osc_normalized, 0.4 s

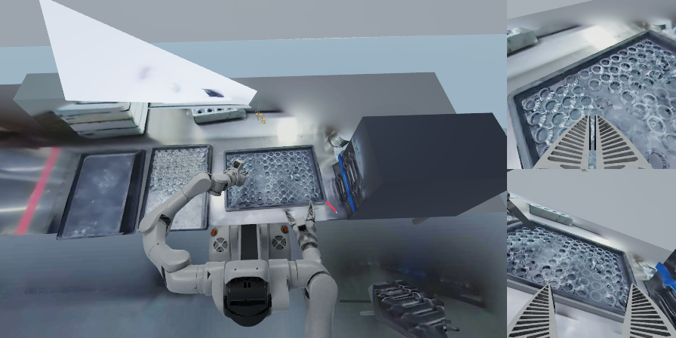R 350 -256 160, 91 1 -42, 15 -94 31, 119. L 580 -2 117, 55 -36 -75, -55 -83 0, 7. Camera -119 -18 1401, 49 -2 -87, -5 -100 0

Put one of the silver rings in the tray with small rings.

[0.000, 0.000, 0.000, 0.000, 0.000, 0.000, -0.98, 0.107, -0.304, -0.121, 0.012, 0.005, 0.202, 0.68]
